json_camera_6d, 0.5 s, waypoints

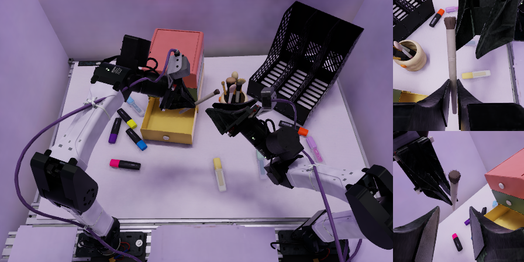R 49 -62 790, -70 -72 1, 42 -39 82, 41. L -11 -78 801, 94 17 31, 2 84 -54, 9. Camera 942, -3 -53 -85
{"right": {"position": [0.049, -0.062, 0.790], "rotation": [0.581, -0.574, -0.576, 0.420, -0.395, 0.817], "gripper": 0.041}, "left": {"position": [-0.011, -0.078, 0.801], "rotation": [0.351, -0.511, -0.785, 0.022, 0.842, -0.538], "gripper": 0.009}}

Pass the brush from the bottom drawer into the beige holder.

{"right": {"position": [0.048, -0.062, 0.789], "rotation": [0.581, -0.576, -0.576, 0.417, -0.397, 0.818], "gripper": 0.042}, "left": {"position": [-0.012, -0.080, 0.798], "rotation": [0.350, -0.507, -0.788, 0.029, 0.847, -0.532], "gripper": 0.000}}
